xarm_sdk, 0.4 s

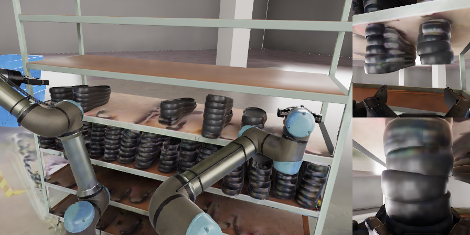R 851 117 1014, 59 79 -17, -80 60 1, 88. L -171 668 1048, 75 61 -24, -63 78 0, 87. Camera 162 -731 1319, 22 92 -32, 97 -22 3
right.set_servo_cartesian([851.5, 117.0, 1014.1, 177.4, 79.9, -129.8])
right.set_gripper_position(850)
left.set_servo_cartesian([-170.9, 667.6, 1047.8, -179.0, 76.4, -139.8])
left.set_gripper_position(848)

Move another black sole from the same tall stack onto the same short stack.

right.set_servo_cartesian([850.1, 118.2, 1015.3, 177.3, 79.9, -130.2])
right.set_gripper_position(406)
left.set_servo_cartesian([-170.8, 667.7, 1047.6, -178.9, 76.3, -139.7])
left.set_gripper_position(850)
